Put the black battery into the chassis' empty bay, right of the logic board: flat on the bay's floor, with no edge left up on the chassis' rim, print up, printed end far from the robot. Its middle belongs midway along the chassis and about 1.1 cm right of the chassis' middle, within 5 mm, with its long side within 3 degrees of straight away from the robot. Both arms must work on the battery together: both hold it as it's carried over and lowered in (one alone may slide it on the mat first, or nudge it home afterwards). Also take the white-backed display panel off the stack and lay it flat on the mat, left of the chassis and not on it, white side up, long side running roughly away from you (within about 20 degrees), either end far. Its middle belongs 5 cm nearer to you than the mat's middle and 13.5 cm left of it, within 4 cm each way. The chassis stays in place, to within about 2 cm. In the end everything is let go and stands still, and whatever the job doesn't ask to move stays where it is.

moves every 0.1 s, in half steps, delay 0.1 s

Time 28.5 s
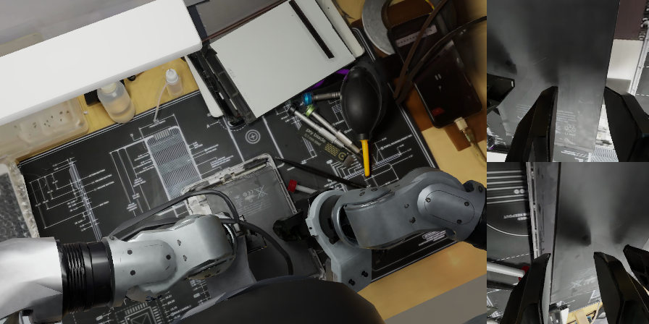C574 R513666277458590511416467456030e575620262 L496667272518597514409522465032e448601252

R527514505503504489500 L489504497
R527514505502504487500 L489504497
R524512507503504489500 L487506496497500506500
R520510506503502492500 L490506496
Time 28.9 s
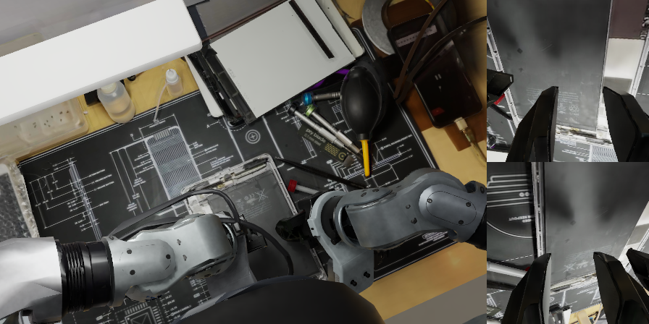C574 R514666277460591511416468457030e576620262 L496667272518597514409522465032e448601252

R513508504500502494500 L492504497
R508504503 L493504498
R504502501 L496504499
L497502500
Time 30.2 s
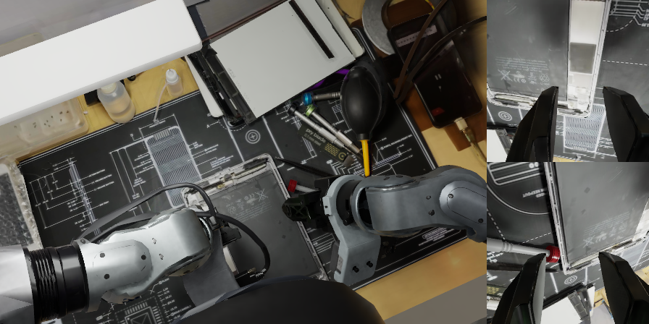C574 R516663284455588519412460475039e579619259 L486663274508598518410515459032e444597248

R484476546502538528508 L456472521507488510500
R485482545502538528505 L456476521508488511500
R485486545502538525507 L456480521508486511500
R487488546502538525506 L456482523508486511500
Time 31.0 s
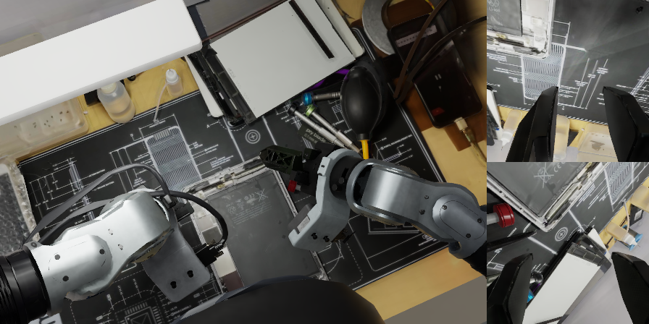C574 R510659297443571541426434513058e574628252 L470656280492596525416507446032e440591243

R482500539502538523507 L449486527510486513500
R481500538501536524506 L449486527510486513500
R481500538504536524508 L450486529511486514500
R481500538502536523506 L450488529511486514500
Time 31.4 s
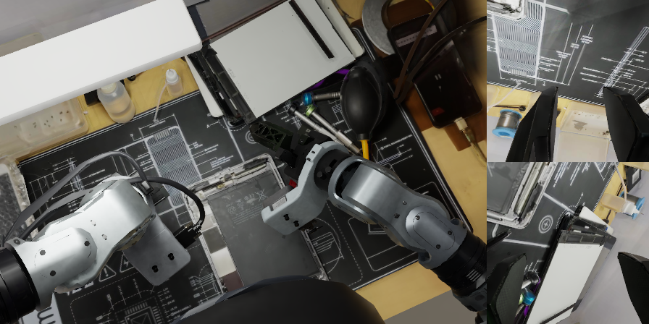C574 R506660304444564553441424529067e568633249 L462654284482594528421504439032e440590242

R487498524503524514500 L466490522507490510500
R490498521504522513505 L469488519507492510500
R487498518503520514505 L469488519508492509500
R483498520503522517500 L469488519508492509500
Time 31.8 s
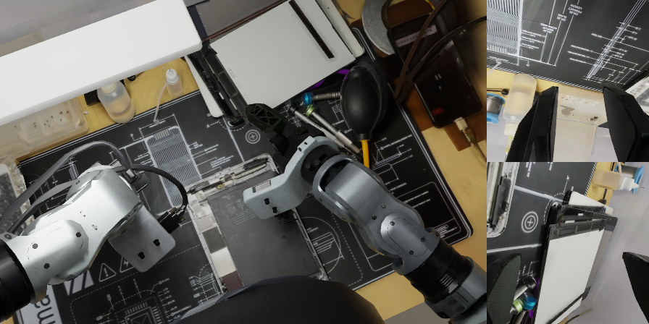C574 R504660309448558562455419538075e562637247 L456653287475592530425501434032e439590242

R488496514504514510500 L477490517507494507500
R489496511504510507505 L481490515506494506500
R489494511504508507505 L481490515506494506500
R487494510503510509500 L484490515506496506500
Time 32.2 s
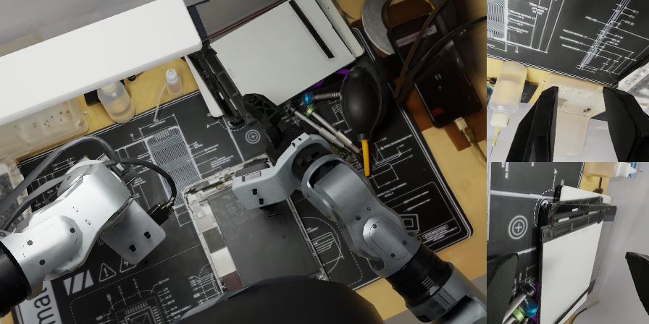C574 R503661311451555568464417542079e558639246 L452653289471591530427500431032e439590241

R489494508503510509500 L484490515506496506500
R487494510503510509500 L486490514506496506500
R486492508503508509500 L484490515506496506500
R487492507504506507500 L488490514506498506500
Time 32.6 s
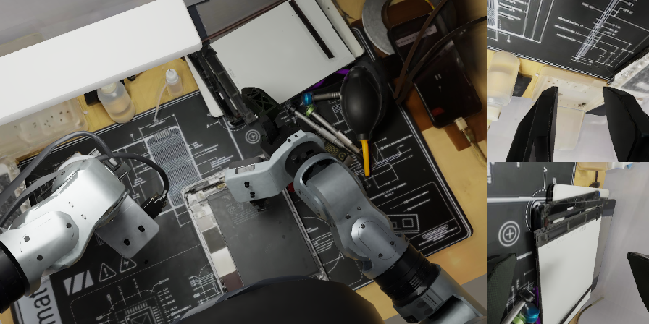C574 R502661313453553570470416544080e555639245 L449652290468590531429499429032e439590242

R490492504504504504500 L493492513506500503500
R490492501 L497492508
R490490498 L497492508
R490490498 L498494507
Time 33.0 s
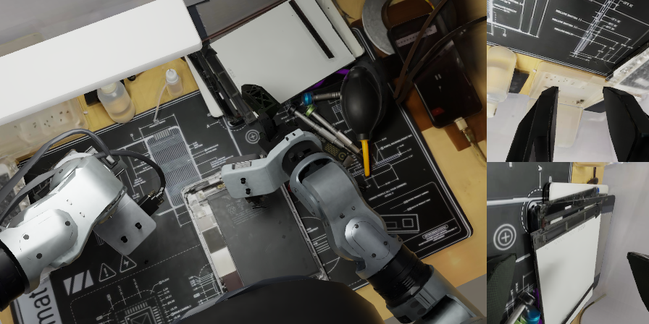C574 R502662314455553572473415545080e553640245 L448652290466589531430499428032e439590242

R490490498 L498494507
R489490497 L498494507
R490490498 L499496504
R493492498
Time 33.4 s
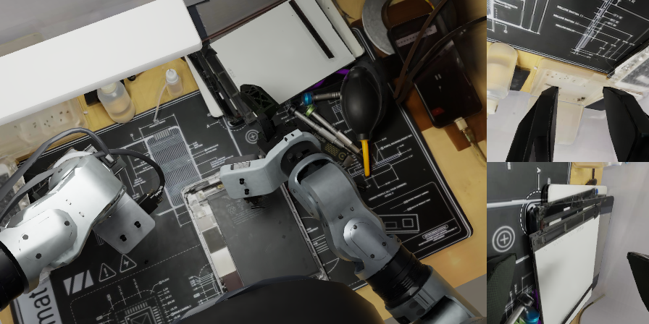C574 R501661314455552572473415545080e553640245 L448651291466588532430499429032e439589242

R497496500
hold
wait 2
R494506506503500503500
R491514511507500504500
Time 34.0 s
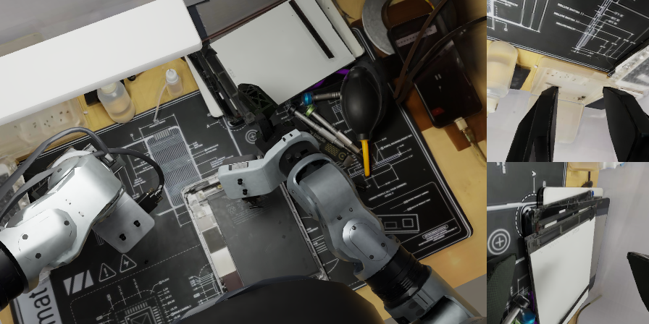C574 R501660314454551573474414543080e553640245 L448651291466588532430499429032e439589242

R493522513506500503500
R494524511504500501500
R491516514
R490512518503500503500
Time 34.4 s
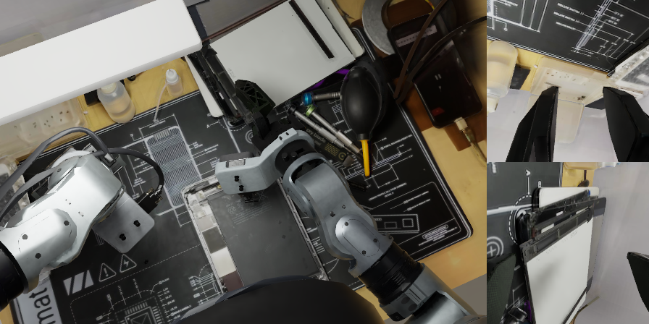C574 R499662317453546575476411539081e551640246 L448651291466588532430499429032e439589242

R490508515
R496508513503500503500
R500504506
R503502503
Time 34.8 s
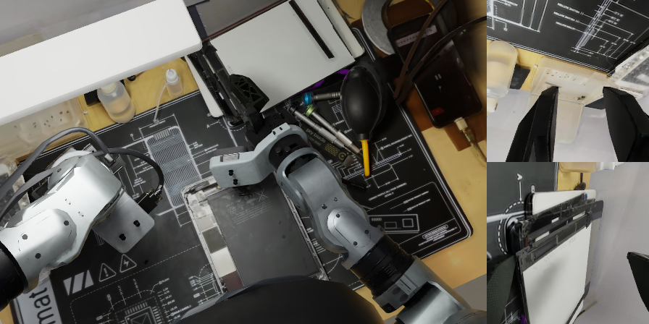C574 R498663319452544576477410537081e550640248 L448651291466588532430499429032e439589242

R504502499500502503487
R504502496501502504487
R507498496506502506477
R506494494508500506483
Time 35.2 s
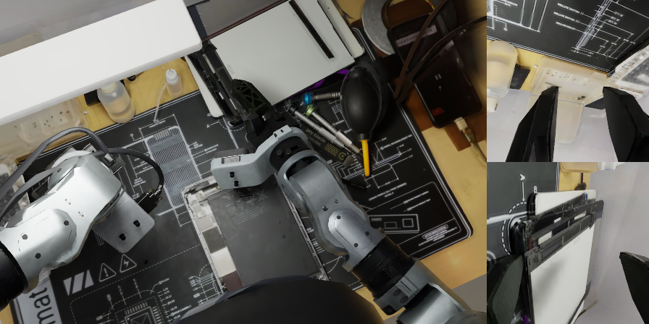C574 R498663319452542577478409536065e550640247 L448651291466588532430499429032e439589242

R503490494508500506475
R503486494508500506482
R503486494511500506475
R502488493511498506483
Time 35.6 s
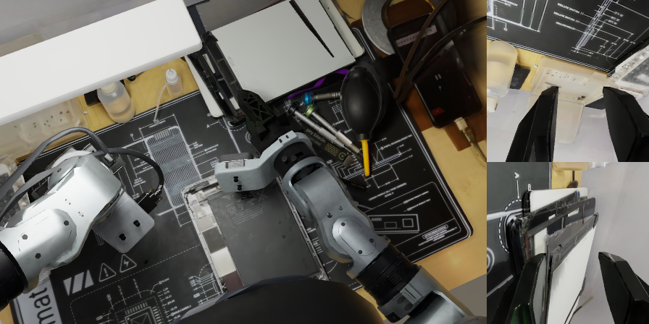C574 R499662318451537579482407532033e551640245 L448651291466588532430499429032e439589242

R503490494511498506479
R503492494511498506486
R501492496508500506486
R500494497506500503493
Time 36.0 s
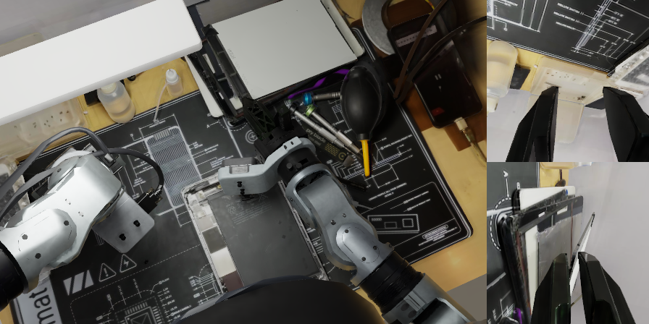C574 R499660317450529581486404526005e552640243 L448651291466588532430499429032e439589242

R500494497504500501500
R500490497506500503500
R503484494507500504500
R504482493510498504497
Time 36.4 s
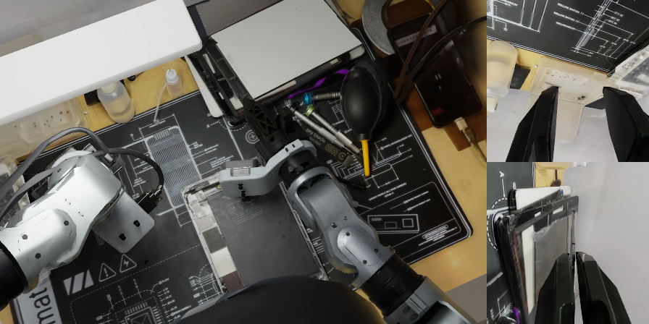C574 R499659317449527582487404523004e552640242 L448651291466588532430499429032e439589242

R506476489515498507497
R507472485518498510497
R507480487514500509497
R502488493507500504497
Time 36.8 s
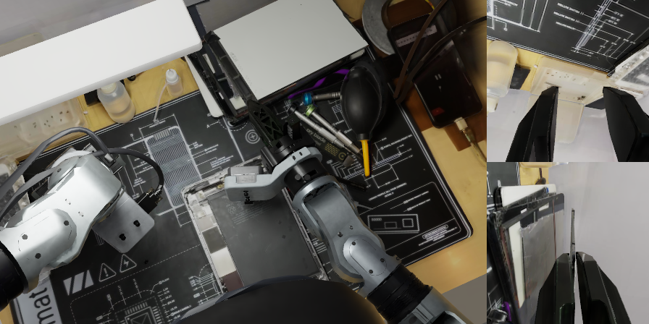C574 R501656315448518584492402516004e554640240 L448651291466588532430499429032e439589242

R499494499
hold
hold
hold
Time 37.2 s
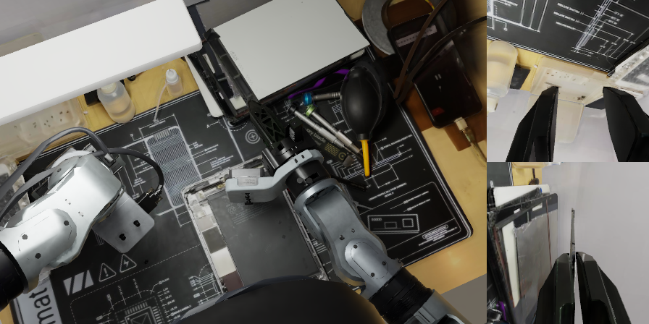C574 R501654314448516584493401514004e554640239 L448651291466588532430499429032e439589242

R495498469503488500497
R492498438503478500497
R486494419501470501497
R485490445503478503497
R484488443503476503497
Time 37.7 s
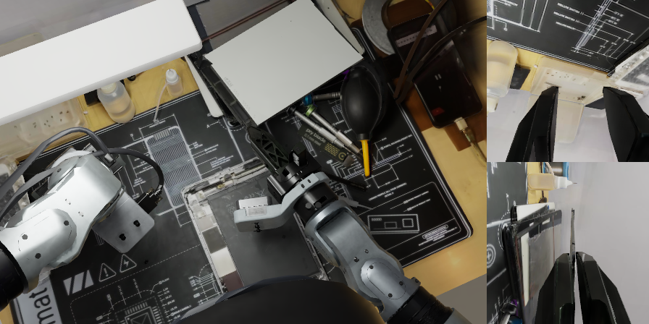C574 R500655305439516577491401513004e559638234 L448651291466588532430499429032e439589242

R484494432500474503497
R486496422500470503497
R480496419500466503497
R479498418501462501497
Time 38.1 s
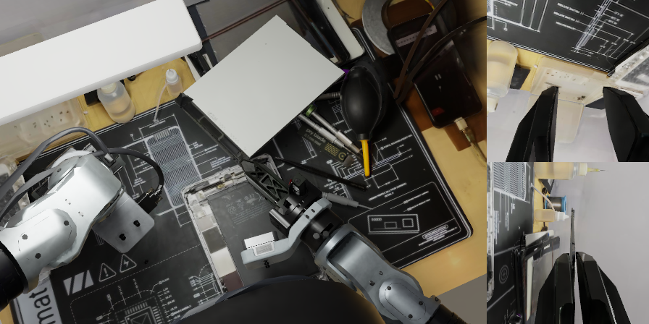C574 R498654293427515567490401511004e565636231 L448651291466588532430499429032e439589242

R484500435499470501497
R480502433499468501497
R479504426497462500497
R485504445499472499497
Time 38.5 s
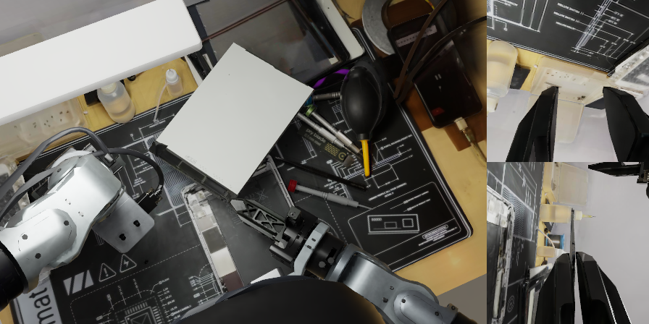C574 R494654281415514551488401507004e570633230 L448651291466588532430499429032e439589242

R484506440496470499497
R481506435496464499497
R479510423496456496497
R476512420496454496497
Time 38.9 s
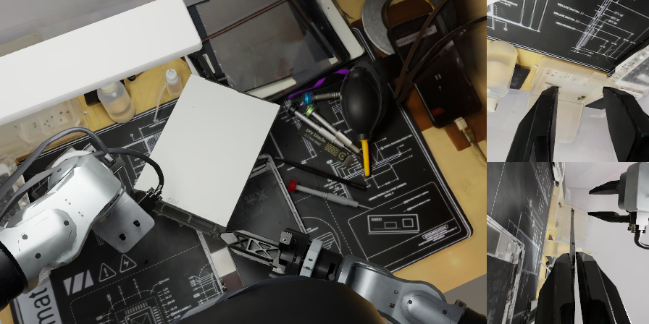C574 R491654270406516531485401505004e572631233 L448651291466588532430499429032e439589242

R479514426496456493497
R480516430497456491497
R484522435496456487497
R485524442495460486497
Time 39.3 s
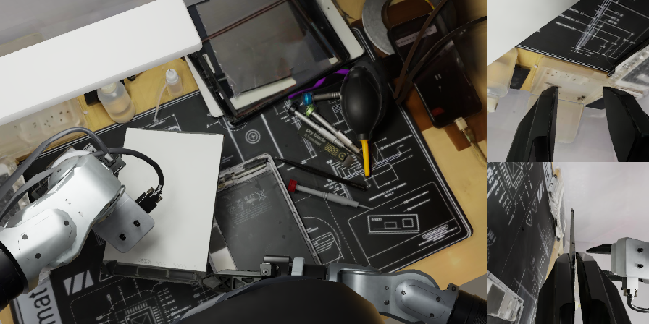C574 R486655257402519503481402499003e573632239 L448651291466588532430499429032e439589242

R492520460495472489497
R495518469493476487497
R496518473496476487497
R495516474496476487497
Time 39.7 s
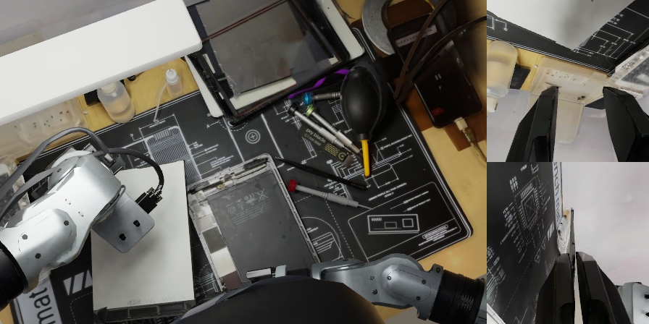C574 R484658250405525484476403493003e570632245 L448651291466588532430499429032e439589242

R500514483496486490497
R500512486496490490497
R497510489494490491497
R495508489496488493497
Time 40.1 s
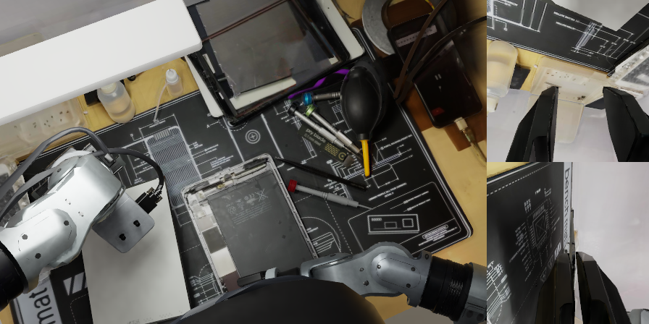C574 R483660247409531473471405489003e568633249 L448651291466588532430499429032e439589242

R497510489494488491497
R496508487494488491497
R497506489496490493497
R497504494496496496497
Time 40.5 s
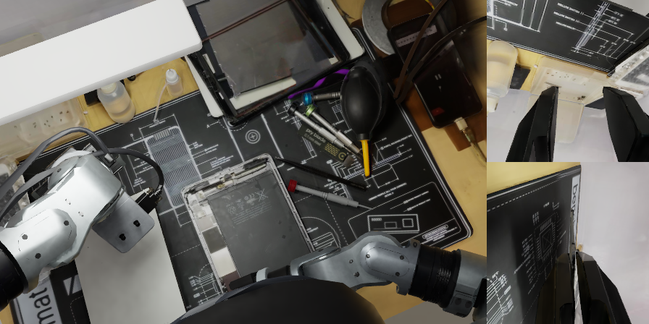C574 R483661244413536466467407486003e566633253 L448651291466588533430499429032e439589242

hold
hold
R500498503
R499498504
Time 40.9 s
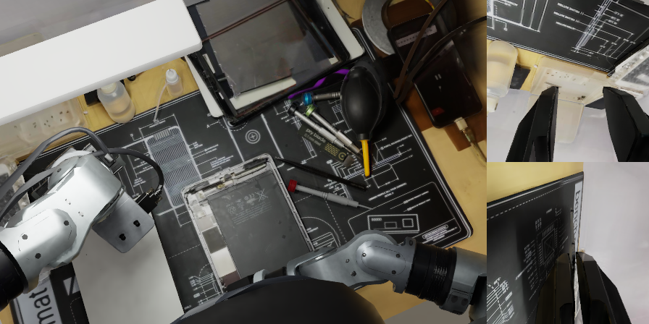C574 R483662243414537464466407485003e565633253 L448651291466588533430499429032e439589242

R499498504
R500500503
hold
hold
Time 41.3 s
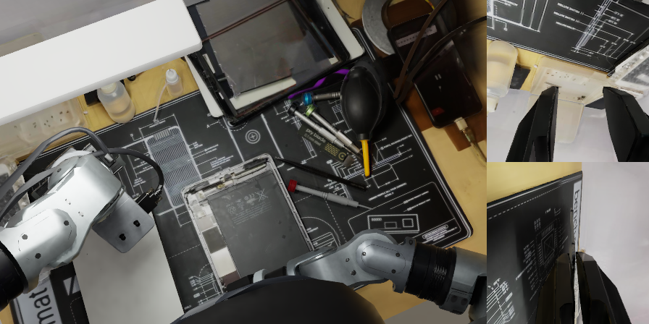C574 R483662244414536464466407487003e565633253 L448651291466588533430499429032e439589242

R499502501501500499514
R499506501500500497500
R497506500501500496513
R494504497502500493505
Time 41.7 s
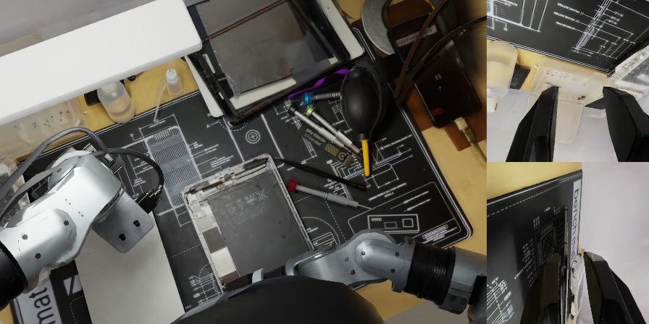C574 R482662244414537464466407487016e565634253 L448651291466588533430499429032e439589242

R493502496502500493518
R494500494503498494516
R494502494503498494525
R494502494503498494518
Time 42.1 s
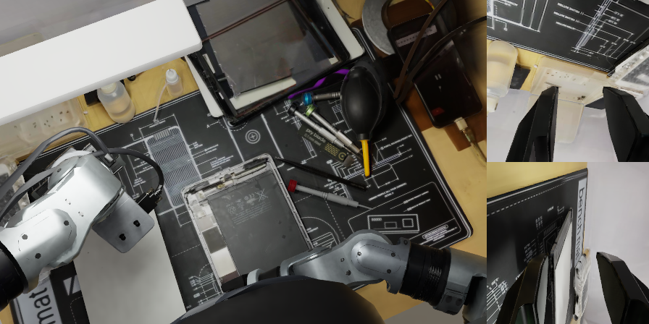C574 R481662244416541465462409486038e564634253 L448651291466588533430499429032e439589242

R493502493503500494525
R493502493503498494517
R493500493503498494522
R493500493503498494515
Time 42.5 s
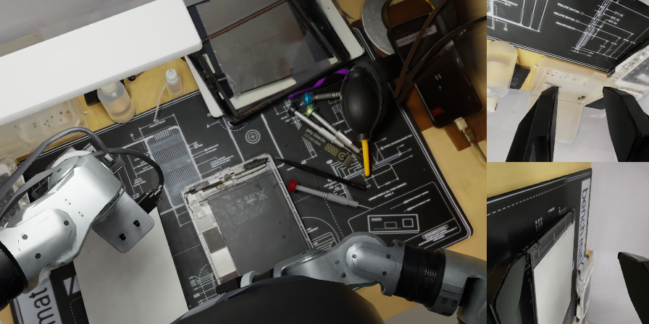C574 R480663243417544466459410485070e563635253 L448651291466588533430499429032e439589242

R503500497503500494508
R511502500
R518498505503498494500
R524498507504498490500
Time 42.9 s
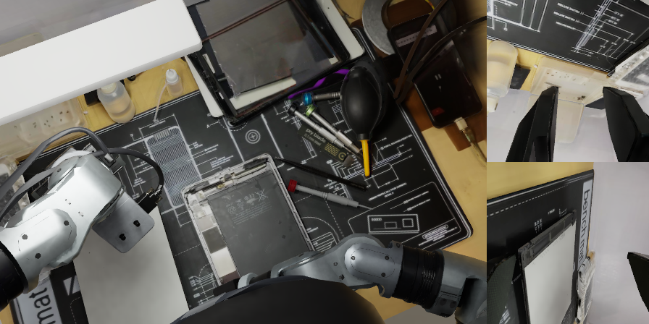C574 R480663243418546466457411484081e563635253 L448651291466588533430499429032e439589242

R517482517506502489500
R507468527506508489500
R494458545503514492500
R488454562502520493500
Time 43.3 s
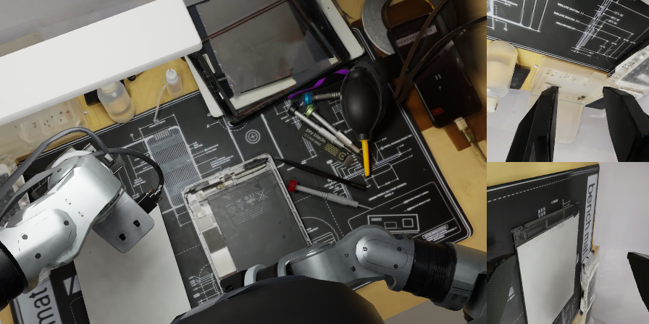C574 R482659246420552469451414483081e564633255 L448651291466588533430499429032e439589242

R492472547500514494500
R498486521500508497500
R501500507
R501500504
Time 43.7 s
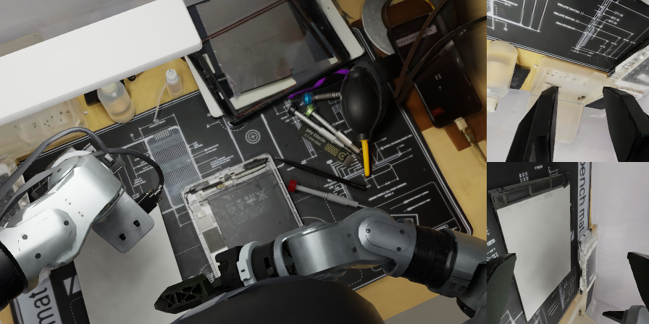C574 R481654253420554475448416487081e563633257 L448651291466588533430499429032e439589242

R501502504
R501502504
hold
hold
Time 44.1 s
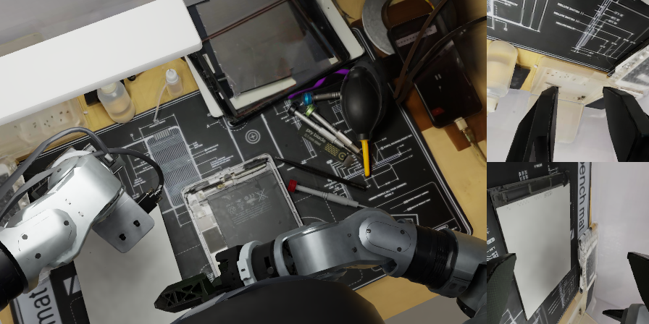C574 R481654253419554475448416487081e563633257 L448651291466588533430499429032e439589242

hold
hold
hold
hold
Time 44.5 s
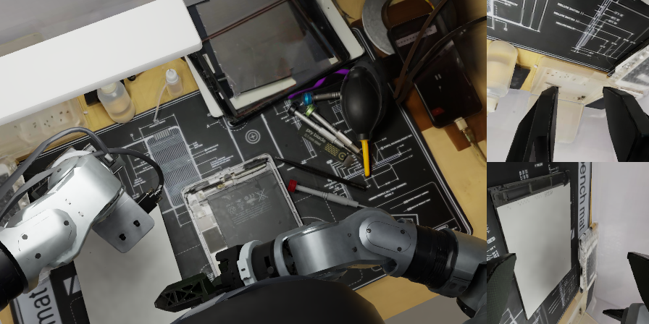C574 R481654253420554475448416487081e563633257 L448651291466588533430499429032e439589242

hold
hold
hold
hold
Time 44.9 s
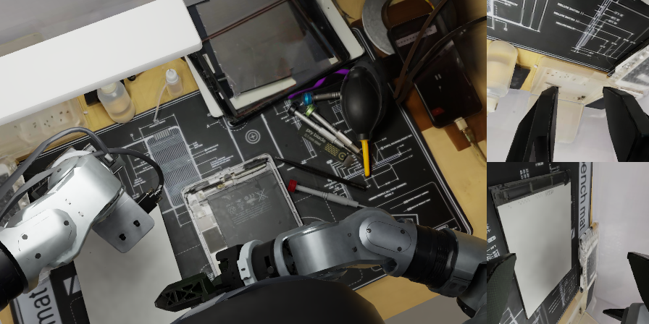C574 R481654253420554476448416486081e563633257 L448651291466588533430499429032e439589242

done
